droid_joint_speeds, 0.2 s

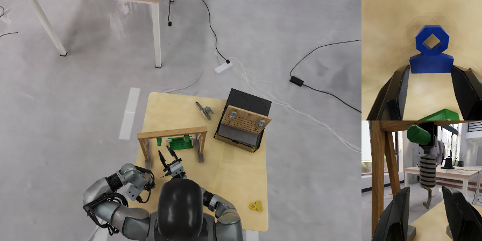R joints -37 -10 60 15 13 -30 -30, 290 91 151, 77 56 31, 59 -81 -1, 32. L joints -45 73 -43 -30 66 -71 -46, 179 149 29, 16 -11 -98, 65 76 2, 43. Camera 9 22 1073, 42 1 -91, 7 -100 2

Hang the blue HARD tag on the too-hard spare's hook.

[0.00, 0.00, 0.00, 0.00, 0.00, 0.00, 0.00, 0.60, -0.15, 0.10, -0.02, -0.05, -0.30, -0.01, -0.14, 1.00]
